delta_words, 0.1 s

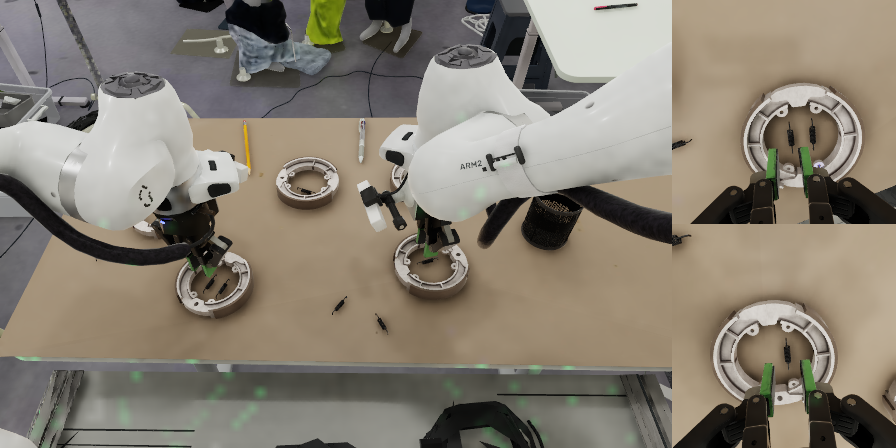R 137 650 519, -1 100 0, -26 0 96, 21. L -232 652 483, 0 100 0, 89 0 -45, 18. Camera 705, -2 75 66, 100 2 0

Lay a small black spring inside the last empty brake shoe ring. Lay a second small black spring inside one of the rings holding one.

R left 8 up 15 near 14 cw 8 close 1 L left 13 up 16 away 5 cw 7 close 1
